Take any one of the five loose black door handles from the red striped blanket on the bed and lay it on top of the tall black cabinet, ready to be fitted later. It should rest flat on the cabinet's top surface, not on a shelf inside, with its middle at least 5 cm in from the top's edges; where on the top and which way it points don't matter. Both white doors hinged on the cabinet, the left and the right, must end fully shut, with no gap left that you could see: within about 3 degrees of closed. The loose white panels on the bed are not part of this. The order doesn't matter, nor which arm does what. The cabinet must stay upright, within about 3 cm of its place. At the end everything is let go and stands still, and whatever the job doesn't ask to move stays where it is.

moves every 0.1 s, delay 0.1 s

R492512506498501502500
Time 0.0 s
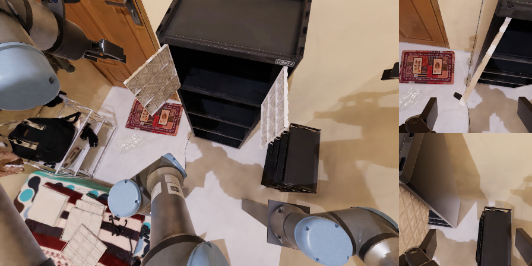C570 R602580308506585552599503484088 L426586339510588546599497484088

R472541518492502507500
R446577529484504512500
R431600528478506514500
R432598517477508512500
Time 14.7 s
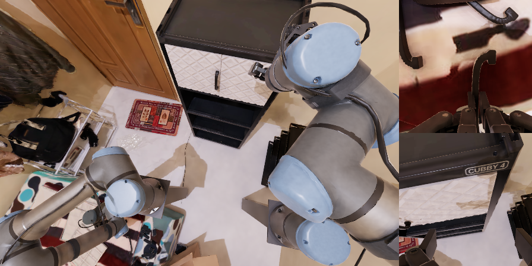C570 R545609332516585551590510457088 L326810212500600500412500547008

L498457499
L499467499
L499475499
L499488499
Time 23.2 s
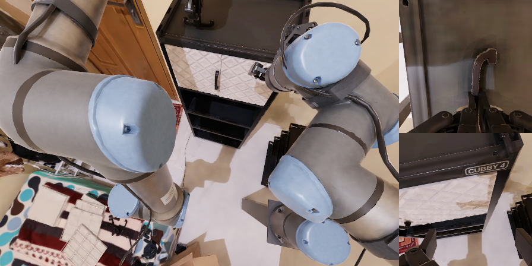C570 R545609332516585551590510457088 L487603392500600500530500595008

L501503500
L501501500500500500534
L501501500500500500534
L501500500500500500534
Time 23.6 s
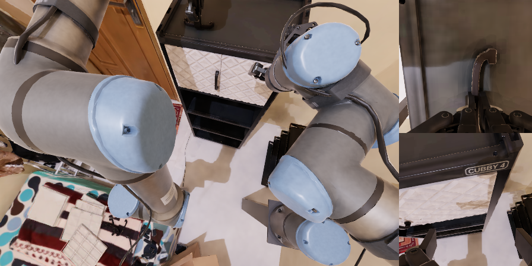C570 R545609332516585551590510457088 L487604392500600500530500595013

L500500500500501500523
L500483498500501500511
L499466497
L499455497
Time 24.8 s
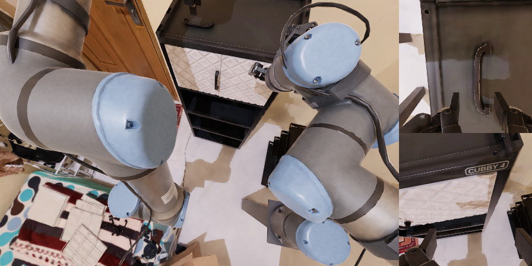C570 R545609332516585551590510457088 L486589390500600500531500595042

hold
hold
hold
hold
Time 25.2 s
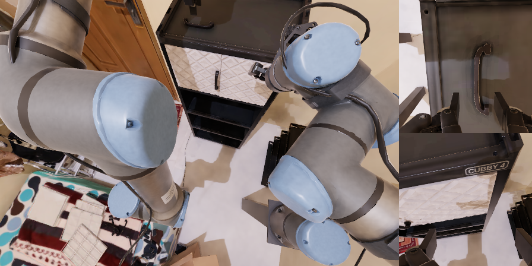C570 R545609332516585551590510457088 L486589390500600500531500595042

hold
hold
hold
hold
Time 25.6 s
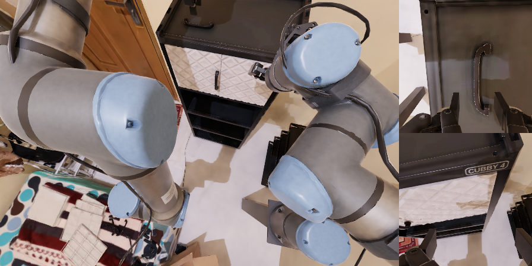C570 R545609332516585551590510457088 L486589390500600500531500595042

done
